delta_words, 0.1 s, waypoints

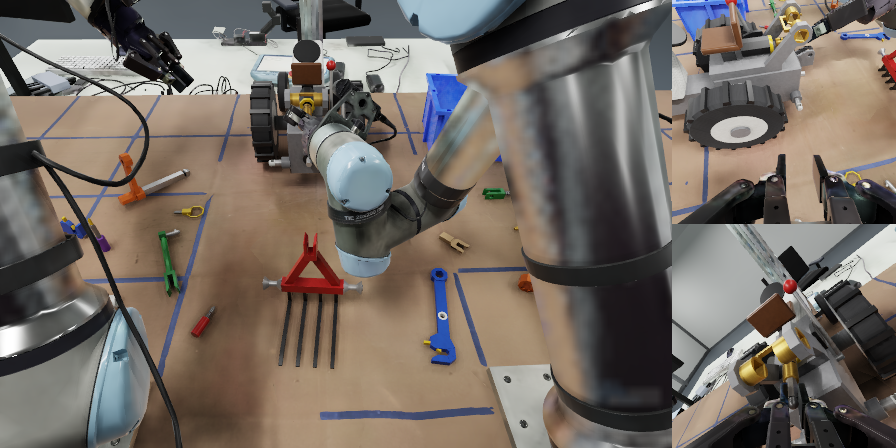R -46 377 660, -26 27 93, 78 62 4, 12. L -295 337 736, 67 73 -14, -17 -3 -98, 26. Camera 562, 1 70 71, 100 -1 0

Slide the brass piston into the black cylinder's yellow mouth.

R up 1 away 4 tipaway 0 close 12 L right 0 tipaway 0 close 1
